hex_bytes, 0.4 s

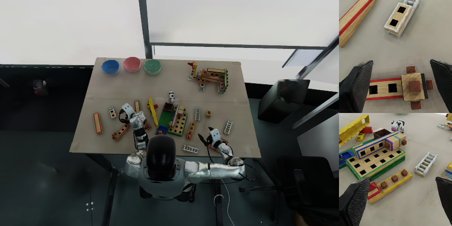R 226 1009 428, -52 30 80, 84 0 54, 74. L -263 1056 547, -68 65 34, 59 21 78, 64. Camera 1139, 2 88 48, 100 -2 0

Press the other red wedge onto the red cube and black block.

80080080080080080013AAEB6378E778F950AFE34B
